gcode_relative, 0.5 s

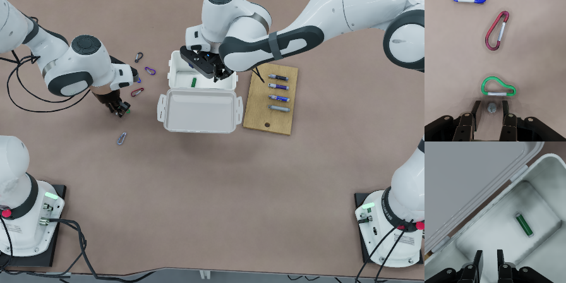R 422 -1 99, 0 5 -100, 66 75 4, 22. L 326 323 15, 0 0 -100, -49 -87 0, 32. Camera -271 -11 1123, 41 1 -91, 3 -100 1

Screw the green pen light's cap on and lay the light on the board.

T1 G91 G1 X11.0 Y34.0 Z-23.0 A0.7 B-1.1 C12.9 S22.4
